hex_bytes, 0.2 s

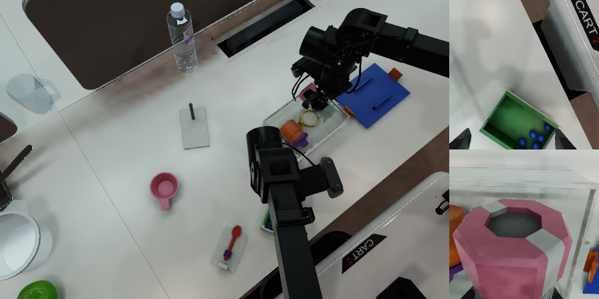R 253 673 392, 5 100 -5, 78 0 63, 46. L 159 632 138, 49 87 3, 18 -7 -98, 61. Camera 772, 0 93 37, 100 0 0

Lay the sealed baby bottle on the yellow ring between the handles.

8117FC96C7FD824803A398008008008008008004E9
